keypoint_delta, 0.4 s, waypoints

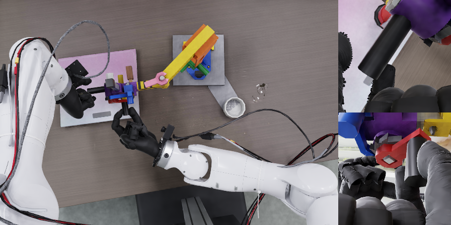R -128 980 81, -40 40 83, 82 56 13, 15, tips 15 -129 192, 16 -157 188, -2 -123 118, 10 -123 107, 23 -120 99. L -219 959 135, 32 80 51, 14 49 -86, 33, tips -25 118 198, -22 161 196, -27 122 117, -12 121 111, 6 120 104. Camera 1167, 0 100 8, 100 0 0

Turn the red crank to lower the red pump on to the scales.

R499500500514507502490491498t500500500i500499500l500500500 L519466475498500505486496511t500500500i500500500m500500500
